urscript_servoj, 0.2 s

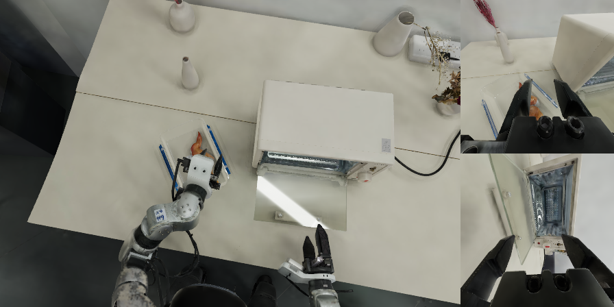R joints 28 -78 5 -50 -13 28 -18, 243 -195 96, 94 20 -28, 31 -9 95, 73. L joints -48 25 -9 -26 -68 64 57, 375 77 139, 91 -12 -39, -13 -99 0, 32. Camera 157 -8 928, 28 6 -96, 20 -98 0
servoj([0.4896, -1.3673, 0.0830, -0.8698, -0.2259, 0.4890, -0.3223]) # right
rq_move(27) # right
servoj([-0.8327, 0.4332, -0.1540, -0.4543, -1.1859, 1.1254, 1.0025]) # left
rq_move(156) # left

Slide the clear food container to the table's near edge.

servoj([0.5051, -1.3592, 0.0901, -0.8823, -0.2203, 0.4883, -0.3057]) # right
rq_move(30) # right
servoj([-0.7401, 0.4080, -0.1399, -0.5332, -1.1480, 1.0909, 1.1199]) # left
rq_move(155) # left
